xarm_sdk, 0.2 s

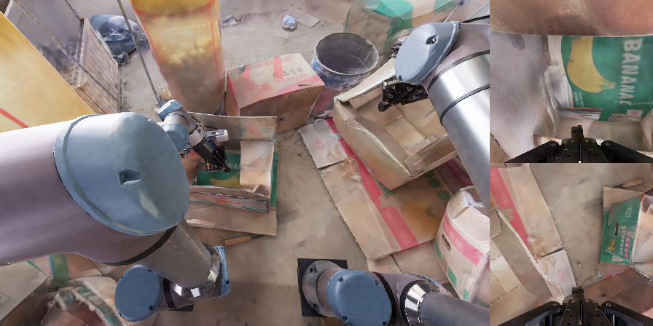R 472 -366 505, 14 14 -98, 3 99 15, 0. L 392 93 215, -31 -54 -78, 95 -24 -21, 0. Camera 82 0 945, 42 3 -91, 3 -100 -1
right.set_servo_cartesian([471.8, -365.8, 504.9, 171.3, 7.8, 177.1])
right.set_gripper_position(3)
left.set_servo_cartesian([391.7, 92.5, 214.6, -164.9, 35.9, 84.6])
left.set_gripper_position(2)

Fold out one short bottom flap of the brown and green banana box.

right.set_servo_cartesian([471.7, -365.7, 504.9, 171.3, 7.7, 177.1])
right.set_gripper_position(0)
left.set_servo_cartesian([390.5, 92.5, 211.1, -163.4, 36.9, 85.1])
left.set_gripper_position(0)
